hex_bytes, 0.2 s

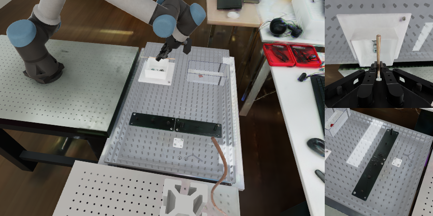R -17 647 832, -55 83 9, -17 0 -99, 5. Camera 751, 0 78 62, 100 0 0

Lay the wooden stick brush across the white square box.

849806861801804807FFF
